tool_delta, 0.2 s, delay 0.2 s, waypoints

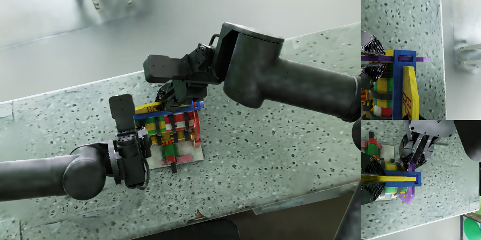R -48 794 305, -50 86 -6, -17 -3 98, 8. L -123 861 250, -10 86 50, 98 1 19, 12. Camera 1018, 0 95 31, 100 0 0

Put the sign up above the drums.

R496499508501500501492 L501500500500500500500
